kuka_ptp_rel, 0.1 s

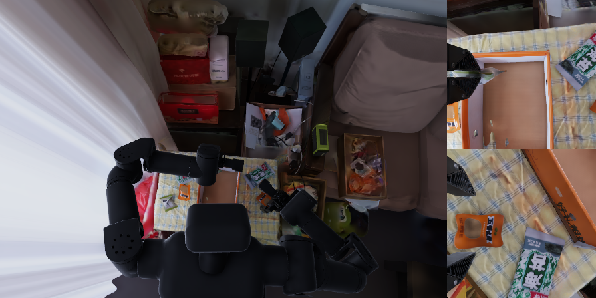R joints 7 -52 28 -132 -19 73 19, 269 -226 62, 15 21 -96, 81 -59 0, 75. L joints -74 23 -94 -118 21 89 -41, 371 38 177, 8 -2 -100, -99 10 -8, 10. Camera 38 -21 1417, 33 2 -94, 7 -100 0

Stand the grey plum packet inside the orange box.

R: PTP_REL {A1 -0.04, A2 0.00, A3 0.10, A4 -0.03, A5 -0.02, A6 -0.05, A7 0.02}
R: GRIP(75.9)
L: PTP_REL {A1 -0.02, A2 0.01, A3 -0.05, A4 0.09, A5 0.01, A6 -0.12, A7 0.00}
L: GRIP(0.0)
